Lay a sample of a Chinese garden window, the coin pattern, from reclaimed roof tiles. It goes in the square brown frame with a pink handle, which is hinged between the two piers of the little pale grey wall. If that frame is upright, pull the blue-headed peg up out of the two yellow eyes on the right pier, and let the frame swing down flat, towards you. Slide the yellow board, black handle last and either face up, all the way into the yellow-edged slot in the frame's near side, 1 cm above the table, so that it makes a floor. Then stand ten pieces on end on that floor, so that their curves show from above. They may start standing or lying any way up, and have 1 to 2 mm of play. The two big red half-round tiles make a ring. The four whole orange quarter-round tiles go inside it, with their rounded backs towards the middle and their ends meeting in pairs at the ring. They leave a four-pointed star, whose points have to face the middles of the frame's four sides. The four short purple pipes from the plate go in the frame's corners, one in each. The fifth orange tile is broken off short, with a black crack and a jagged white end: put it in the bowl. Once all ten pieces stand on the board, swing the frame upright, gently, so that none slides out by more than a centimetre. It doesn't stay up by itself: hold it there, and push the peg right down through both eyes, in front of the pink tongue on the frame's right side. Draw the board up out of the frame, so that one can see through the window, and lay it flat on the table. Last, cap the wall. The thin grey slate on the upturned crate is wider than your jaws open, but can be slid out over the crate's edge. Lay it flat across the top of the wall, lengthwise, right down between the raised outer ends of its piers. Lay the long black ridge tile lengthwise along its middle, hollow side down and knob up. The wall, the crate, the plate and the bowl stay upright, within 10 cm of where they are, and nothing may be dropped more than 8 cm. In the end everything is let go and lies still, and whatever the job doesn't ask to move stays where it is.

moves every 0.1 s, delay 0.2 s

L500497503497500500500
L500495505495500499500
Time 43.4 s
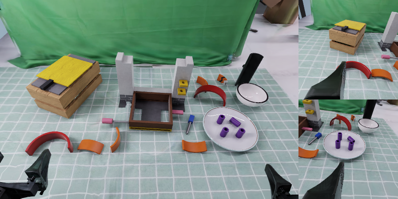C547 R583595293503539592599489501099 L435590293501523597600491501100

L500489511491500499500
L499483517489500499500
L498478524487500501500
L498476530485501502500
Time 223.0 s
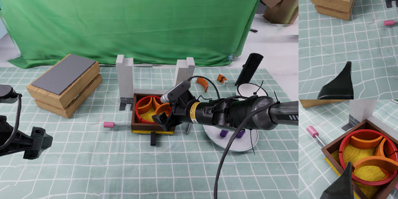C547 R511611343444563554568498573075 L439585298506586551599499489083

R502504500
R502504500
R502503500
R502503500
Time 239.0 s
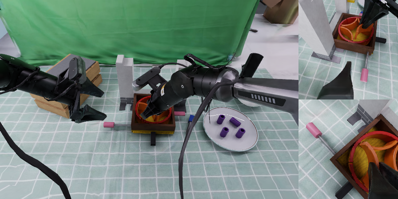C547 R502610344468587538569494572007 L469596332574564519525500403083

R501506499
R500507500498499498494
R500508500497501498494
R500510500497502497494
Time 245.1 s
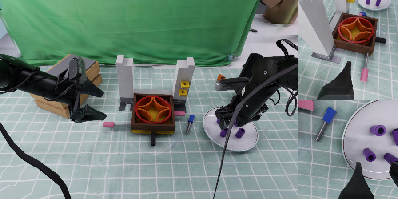C547 R564612330498600510598500518049 L469596332575564519525500403083

R501518502
R500517501
R500516501
R500513500
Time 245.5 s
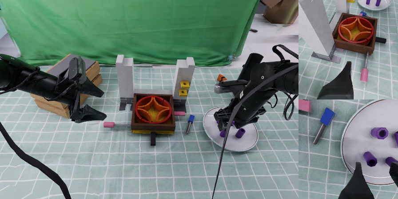C547 R564615331498599511598500518049 L469596332575564519525500403083

R500512500
R500512500
R500514500
R500513500
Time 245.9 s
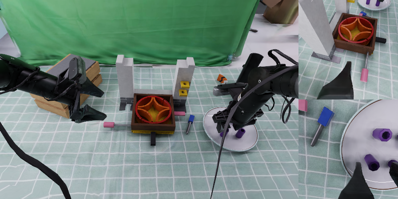C547 R564618331498599511598500518049 L469596332575564519525500403083

R500510499
R500507499
R500505499
R500505499
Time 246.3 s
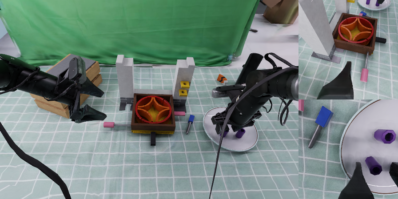C547 R564620332498599511598500518049 L469596332575564519525500403083

R500505499498500501460
R500504499499500501460
R500502499499500500466
R500501500500500500481
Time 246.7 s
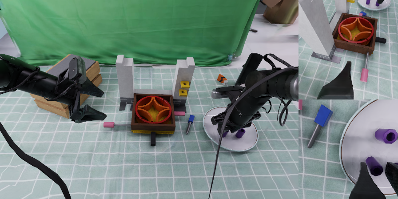C547 R564621331498599510598500518034 L469596332575564519525500403083

R500501500500500500481
R500501500500500500481
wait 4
R500489499
R500477499
R486466499503494501490
R471456499507488503490
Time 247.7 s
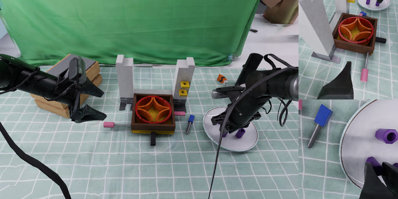C547 R564621331497599510598501518020 L469596332575564519525500403083

R451454499511479505490
R438455498513473506490
R430464503514471506490
R426472508514471507490
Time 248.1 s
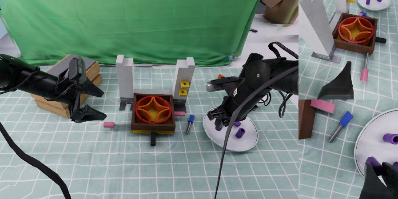C547 R554610331493599515595502532020 L469596332575564519525500403083

R430482513513475507490
R435489515512479506490
R450498512509484505490
R461502509507488504490
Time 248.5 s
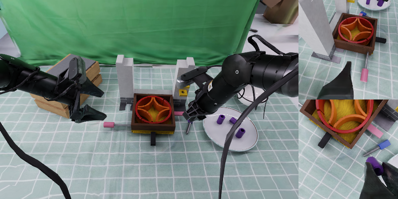C547 R531604332480595524580502560020 L469596332575564519525500403083

R477507506505493503490
R486509504504497502490
R492505502503498502490
R496501500
